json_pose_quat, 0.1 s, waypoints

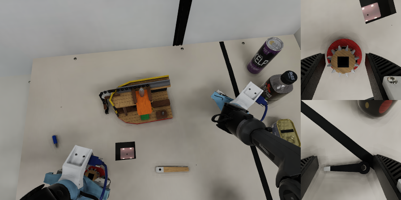R 348 -362 20, 38 -44 -81, -77 -64 -1, 85. L 168 129 66, 26 -12 -96, -36 -93 2, 61. Camera 121 -39 710, 38 -4 -92, -11 -99 0
{"right": {"position": [0.348, -0.362, 0.020], "rotation": [0.124, 0.861, -0.407, 0.279], "gripper": 0.085}, "left": {"position": [0.168, 0.129, 0.066], "rotation": [0.035, 0.973, -0.181, 0.138], "gripper": 0.061}}

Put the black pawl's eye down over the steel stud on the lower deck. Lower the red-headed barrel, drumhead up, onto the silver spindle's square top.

{"right": {"position": [0.343, -0.360, 0.017], "rotation": [0.124, 0.865, -0.400, 0.275], "gripper": 0.080}, "left": {"position": [0.168, 0.130, 0.060], "rotation": [0.025, 0.974, -0.181, 0.137], "gripper": 0.055}}
